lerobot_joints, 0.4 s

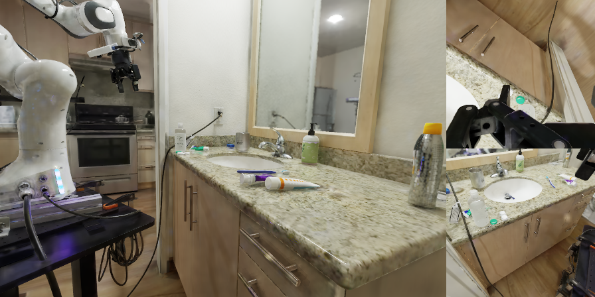R joints 8 -53 7 -155 2 115 2, 325 81 292, 21 -2 -98, -14 99 -5, 88. Camera -207 -820 192, 80 59 -14, 60 -80 3
{"j1.pos": 8.0, "j2.pos": -52.7, "j3.pos": 7.2, "j4.pos": -155.1, "j5.pos": 2.1, "j6.pos": 114.6, "j7.pos": 1.8, "grip.pos": 99}

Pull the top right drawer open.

{"j1.pos": 6.2, "j2.pos": -52.6, "j3.pos": 3.7, "j4.pos": -157.3, "j5.pos": 0.4, "j6.pos": 116.7, "j7.pos": -0.8, "grip.pos": 50}
